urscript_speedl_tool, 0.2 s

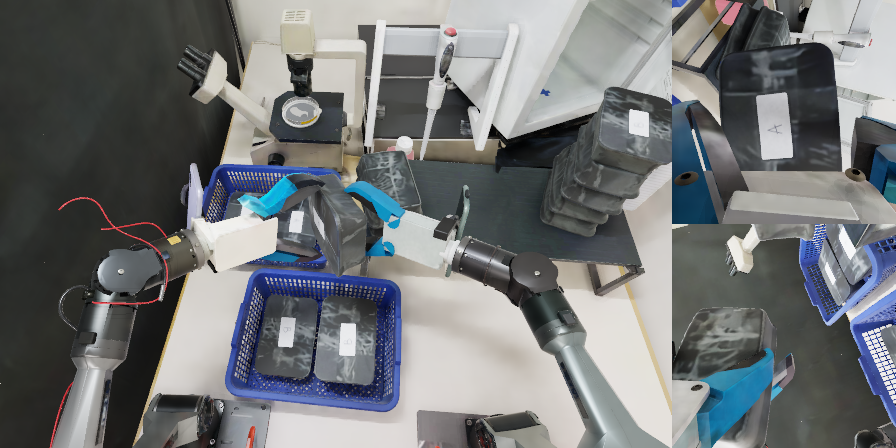R 21 575 374, -82 24 52, 1 92 -40, 92. L -49 562 366, 73 32 61, 10 -92 37, 126. Camera 915, 0 85 53, 100 0 0

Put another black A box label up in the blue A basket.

speedl(in_tool([0.002, 0.004, 0.000, 0.00, 0.00, 0.00]), a=5) # right
rq_move(97) # right
speedl(in_tool([0.001, 0.003, 0.005, 0.01, 0.05, -0.03]), a=5) # left
rq_move(0) # left
